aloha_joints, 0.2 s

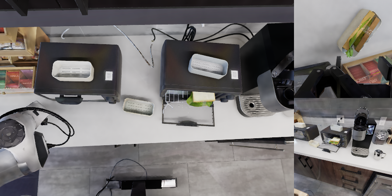R joints 37 22 4 -113 23 159 21, 529 474 183, 19 40 -90, -3 92 40, 65. Camera 452 9 963, 21 -3 -98, 0 -100 3
[0.648, 0.387, 0.069, -1.979, 0.395, 2.772, 0.364, 0.74]

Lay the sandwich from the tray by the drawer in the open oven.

[0.611, 0.399, 0.138, -2.017, 0.586, 2.815, 0.426, 0.74]
